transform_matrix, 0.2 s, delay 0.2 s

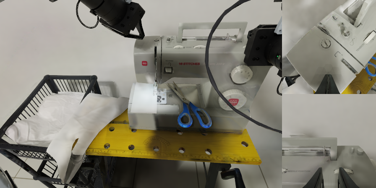R 313 -219 337, 99 3 -15, 3 -100 0, 20. L 363 40 322, 49 -47 -73, -70 -72 0, 0. Camera -63 -16 498, 74 11 -67, 10 -99 -6
right matrix: 0.149 0.033 0.988 0.313 0.005 -0.999 0.033 -0.219 0.989 0.000 -0.149 0.337; gripper: 0.020
left matrix: 0.526 -0.695 0.490 0.363 -0.512 -0.719 -0.471 0.040 0.680 -0.003 -0.734 0.322; gripper: 0.000

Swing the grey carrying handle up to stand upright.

right matrix: 0.184 0.016 0.983 0.314 0.006 -1.000 0.015 -0.222 0.983 0.003 -0.184 0.327; gripper: 0.019
left matrix: 0.510 -0.703 0.495 0.358 -0.506 -0.711 -0.489 0.044 0.696 -0.001 -0.718 0.335
